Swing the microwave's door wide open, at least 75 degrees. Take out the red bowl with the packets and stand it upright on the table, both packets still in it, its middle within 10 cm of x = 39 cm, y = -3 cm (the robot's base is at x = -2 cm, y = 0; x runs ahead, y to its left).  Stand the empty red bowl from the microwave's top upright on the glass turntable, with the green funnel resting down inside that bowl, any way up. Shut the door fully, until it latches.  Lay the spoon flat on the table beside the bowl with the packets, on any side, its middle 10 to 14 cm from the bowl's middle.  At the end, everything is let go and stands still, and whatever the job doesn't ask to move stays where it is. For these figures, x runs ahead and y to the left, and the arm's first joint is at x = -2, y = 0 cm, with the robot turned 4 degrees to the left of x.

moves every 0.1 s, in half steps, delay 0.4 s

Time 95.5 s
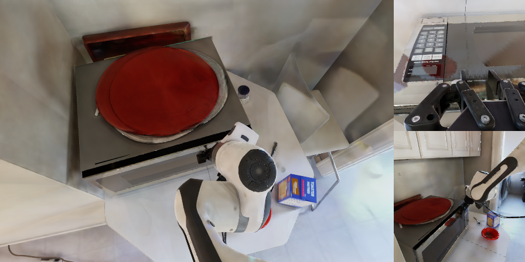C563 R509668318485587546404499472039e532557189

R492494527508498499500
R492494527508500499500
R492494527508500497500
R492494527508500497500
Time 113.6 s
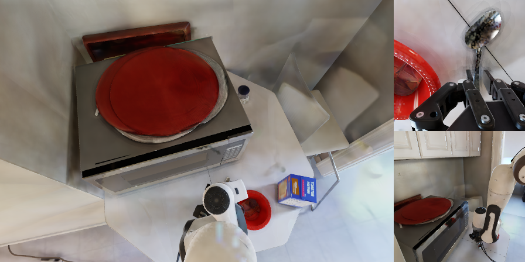C563 R523731294517596524411504545024e507578219

hold
hold
hold
R498464504
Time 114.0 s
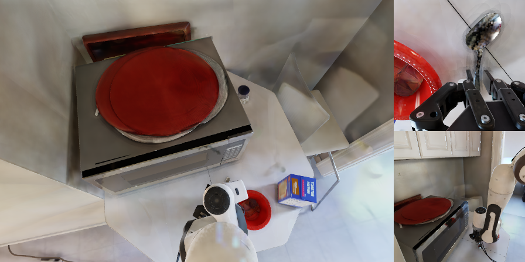C563 R524731293517596523411504546024e507577219

R494428506
R490394507
R482374503
R480368497
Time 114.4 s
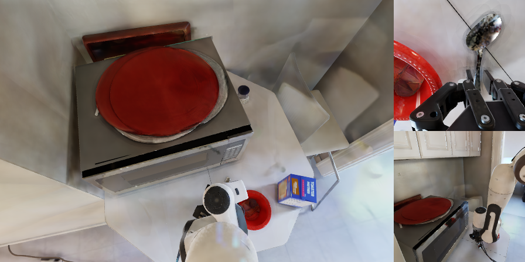C563 R524730294517596523411505546024e508575216

R479370493
R485410491
R489448489
R495480490
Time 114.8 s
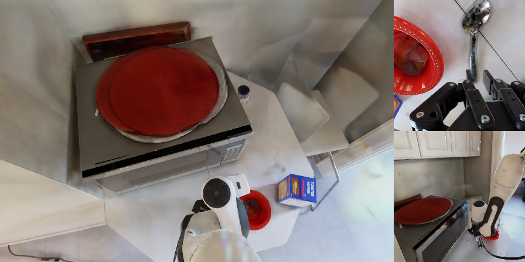C563 R523713296518596523411506545024e510568206

R500496496
hold
R498500504
R498500506
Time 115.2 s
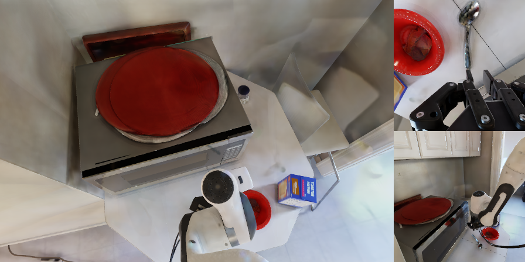C563 R521704295515596522411504545024e515562199

R500500506
R502500506
R504500506
R502502506
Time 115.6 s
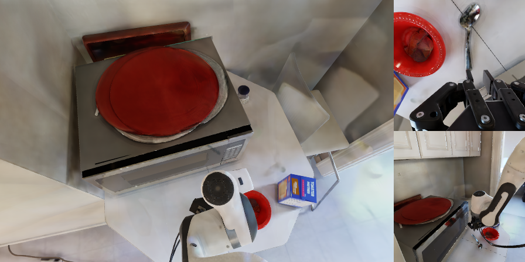C563 R521704294516596522411504545024e516562198

R502502506
R500502506
R500502506
R500502506
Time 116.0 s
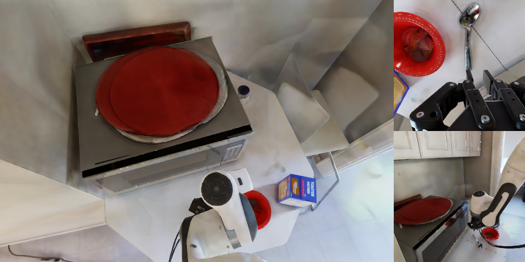C563 R521703295516596522411505545024e515562198

R500500506
R498500504
R498500504
hold
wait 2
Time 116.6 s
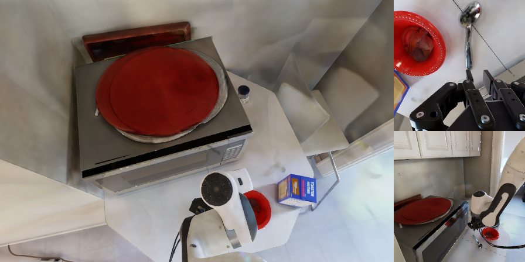C563 R521704295517596523411505545024e515562198

hold
hold
hold
hold
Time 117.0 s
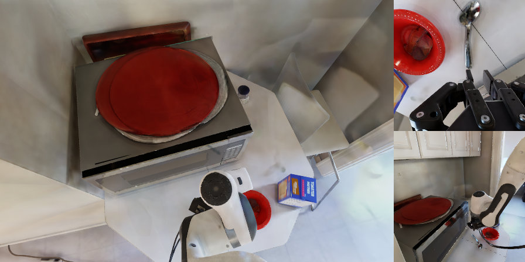C563 R521704295517596523411505545024e515562198

done
